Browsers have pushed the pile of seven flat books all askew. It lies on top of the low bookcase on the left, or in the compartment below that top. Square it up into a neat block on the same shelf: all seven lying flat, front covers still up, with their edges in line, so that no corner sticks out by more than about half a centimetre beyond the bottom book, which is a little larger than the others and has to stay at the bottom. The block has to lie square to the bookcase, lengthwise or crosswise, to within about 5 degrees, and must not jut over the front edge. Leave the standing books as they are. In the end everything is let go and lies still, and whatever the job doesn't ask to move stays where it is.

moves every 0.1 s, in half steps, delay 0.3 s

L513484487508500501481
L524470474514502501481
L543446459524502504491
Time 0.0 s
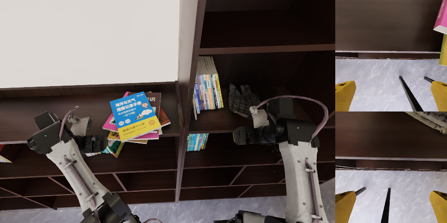C549 R579645340497587550600500506094 L417646334499588548600498506094

L556424452534504507500
L573418462538506505500
L580424472538508503500
L583434486536508499500
L587438495536508497500
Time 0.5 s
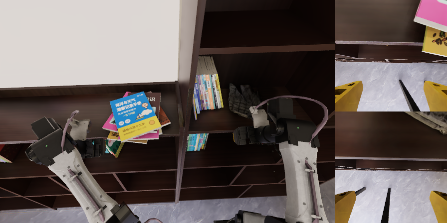C549 R579645340497587550600500506094 L424638327496582557600500506075

L576446498530506496500
L566456497527504494500
L540472499516502495500
L524484500508502495500
L514490503506502496500
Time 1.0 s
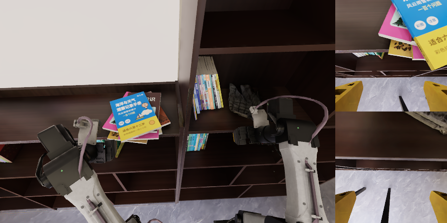C549 R579645340497587550600500506094 L437628324496569573600502503075

L510490503506502496500
L510492503506504498500
L510492503506504498500
L510492501
L508492499
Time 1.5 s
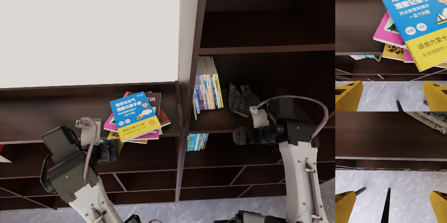C549 R579645340497587550600500506094 L439627324497567574600500504075

L506494498
L502496500
hold
hold
hold
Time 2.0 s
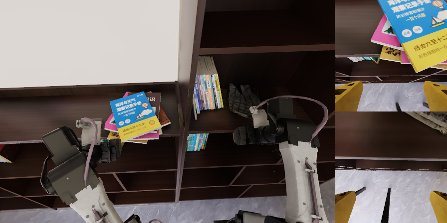C549 R579645340497587550600500506094 L440626324499565576600499503075

L514520503490498501500
L529540508480498500500
L531556508470492500500
L520562506468484504500
L495556512471482506500
L474550520473482506500
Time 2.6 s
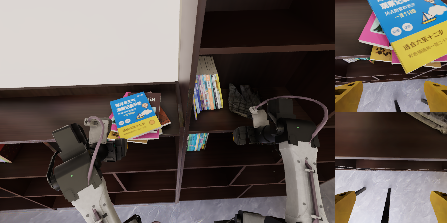C549 R579645340497587550600500506094 L447630326504570571600498496075

L456532529482484505500
L451520532490488505500
L449506532496492506500
L446496530499494508500
L445490534501496508500
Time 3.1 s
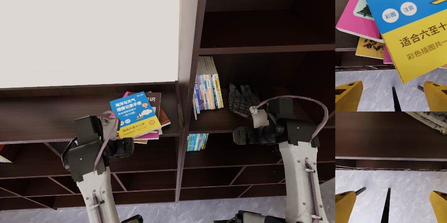C549 R579645340497587550600500506094 L447639331502580560600497501075

L449488536503498508500
L453488536504500506500
L455488535504502504500
L441482513512502505500
L426476492522502506500
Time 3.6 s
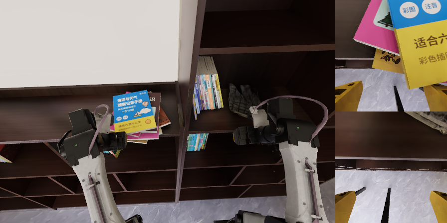C549 R579645340497587550600500506094 L439640337499581559600498505075

L402474498534504507500
L392484516540508507500
L404502551540512503500
L418520580538512499500
L448538608533512494500
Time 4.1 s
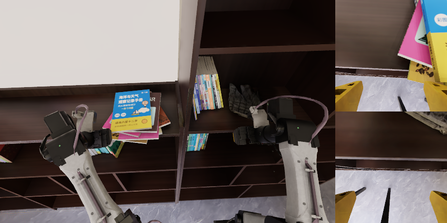C549 R579645340497587550600500506094 L420635340493569572600501510075

L469548616525506490500
L488550609517502485500
L500552602511500485500
L503554592505498484500
L501556588499494488500
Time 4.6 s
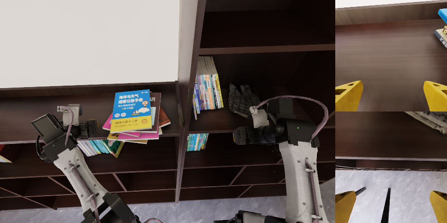C549 R579645340497587550600500506094 L406638362494546589600506503075

L496554574497492490500
L491546560494490494500
L485530533494490496500
L483516517496490500500
L481502509500490502500
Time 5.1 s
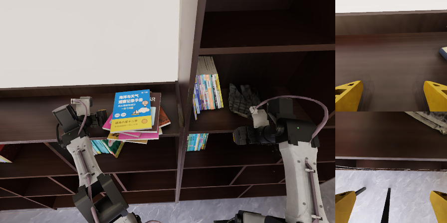C549 R579645340497587550600500506094 L409646380500541591600499500075

L483500507500492504500
L486502505498492502500
L488504505498494502500
L490504505
L492502503
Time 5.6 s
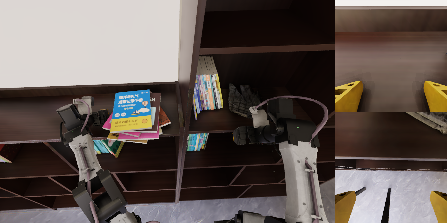C549 R579645340497587550600500506094 L409647381498542591600498502075

L496496504
L498494502
L500494502
hold
hold
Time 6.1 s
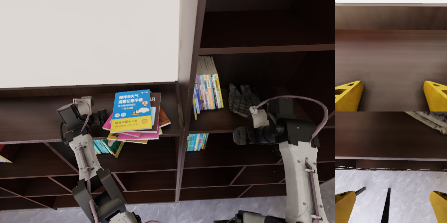C549 R579645340497587550600500506094 L407648382496543590600499505075

hold
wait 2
L512510499
L522518500
L546518502498502498500
L564520497496504498500
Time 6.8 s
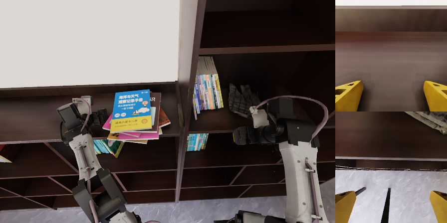C549 R579645340497587550600500506094 L408648382496542591600499504075

L585508493498506496500
L595506491498510494500
L595506491498510494500
L605506492498514494500
L615504491501518492500
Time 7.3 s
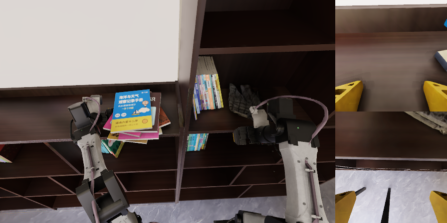C549 R579645340497587550600500506094 L419649384499542591600500501075

L625504492501522490500
L629504490499530488500
L629502488499532488500
L639502487499536486500
L664504485499542484500
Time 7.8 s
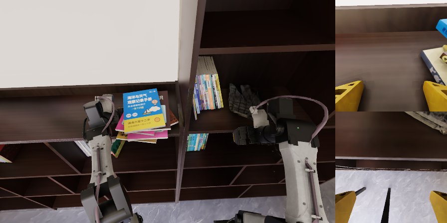C549 R579645340497587550600500506094 L431649385499543591600501501074

L680504484499548482500
L684502480500550480500
L678502476500552480500
L671500473500552480500
L671500471500554480500
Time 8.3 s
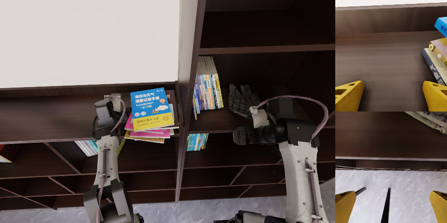C549 R579645340497587550600500506094 L441649386500543590600502500074

L683500472500560478500
L624504477499542482500
L563506485501526486500
L499502484501510488500
L437498481500494494500
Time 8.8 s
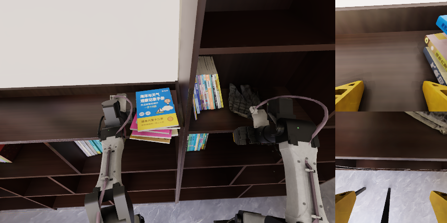C549 R579645340497587550600500506094 L443648385496543590600503503073

L424484498500494494500
L418472518500494498500
L444470552
L459482569
L472498578
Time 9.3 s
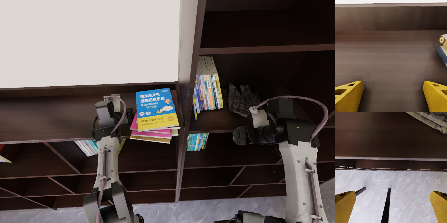C549 R579645340497587550600500506094 L434647386494544590600500506074

L478510579
L487516567
L495518560
L501520544
L509524537
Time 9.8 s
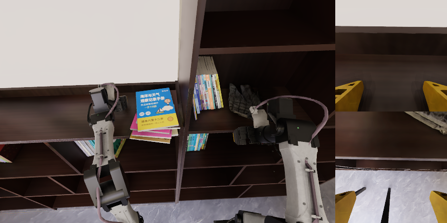C549 R579645340497587550600500506094 L428646402495543590600499506074

L536514523502506500500
L561508515500508498500
L594508509498516496500
L614506507498522494500
L620506501498526494500
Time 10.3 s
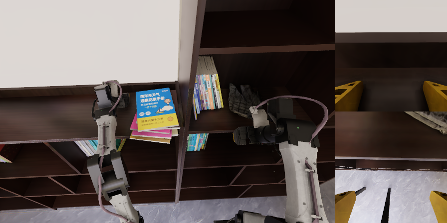C549 R579645340497587550600500506094 L433649410499543590600499502074

L631504494499532492500
L659504490499540490500
L689504489499550486500
L710504482499558484500
L726506477497564482500
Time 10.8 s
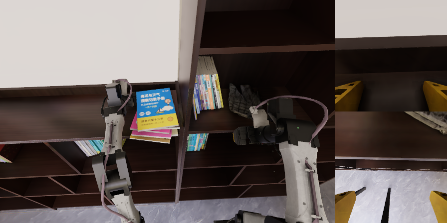C549 R579645340497587550600500506094 L441649412499543590600501501074

L723506469495564482500
L729502466496566480500
L750504461496572480500
L772504459496578476500
L788504456494582473500
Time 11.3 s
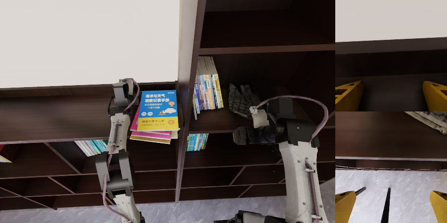C549 R579645340497587550600500506094 L447648412498542591600503501073

L804508455494588471500
L816508454494594467500
L829508451493600465500
L731514470494574469500
L633516488496548474500
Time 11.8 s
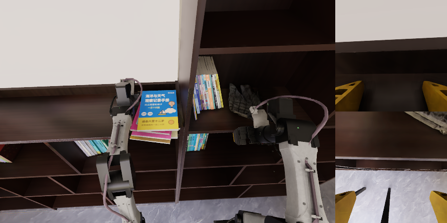C549 R579645340497587550600500506094 L446648411490542590599508507073

L537512487496526476500
L441506483497504482500
L421494464497506484500
L402480448499504490500
L429476454
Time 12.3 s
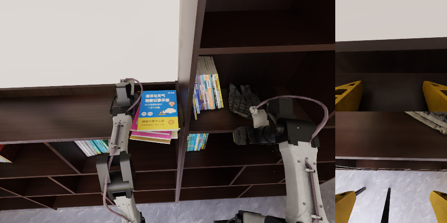C549 R579645340497587550600500506094 L446648411494543590600504505074

L470476468504506500500
L504476480506508502500
L509478483504508502500
L507478483504506502500
L505478482504506502500
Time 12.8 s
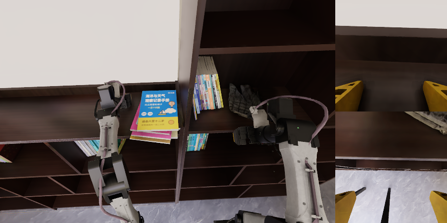C549 R579645340497587550600500506094 L432649406494545589600499508074

L505482484504504502500
L503494490
L498504496
L496510500
L496506502
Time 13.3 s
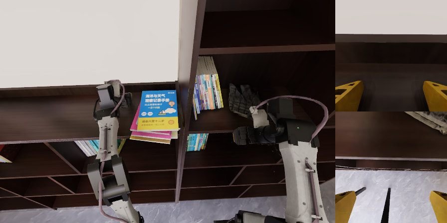C549 R579645340497587550600500506094 L434645404497543590600499504074

L496504502
L496502502
L496502502
L496504502
L496504500
L496504500
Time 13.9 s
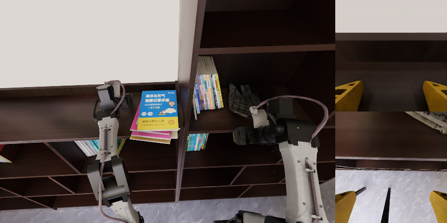C549 R579645340497587550600500506094 L434645404497543590600499504074

L496504500
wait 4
L498502474
L496502448
L495496411
L497480389
L503484388
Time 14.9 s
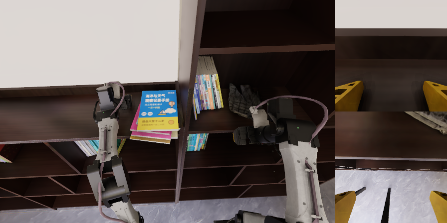C549 R579645340497587550600500506094 L433649401496545589600499505074

L510490394504504502500
L517498411504506502500
L518502423502506502500
L523508442502506502500
L528512454
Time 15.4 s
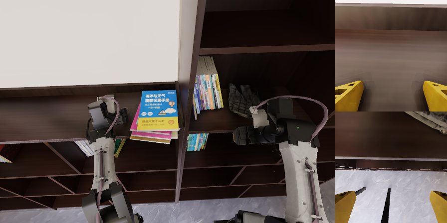C549 R579645340497587550600500506094 L432648378494544590600499507074

L538510475502506500500
L547506490500508500500
L560506501498512498500
L572506504498514496500
L582504502498518494500
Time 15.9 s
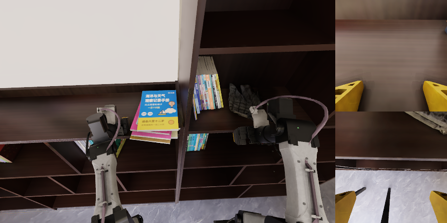C549 R579645340497587550600500506094 L436649369496542591600500505074

L588504501499520492500
L610502500499530488500
L632502500499538484500
L644504499497544482500
L649504497498546480500
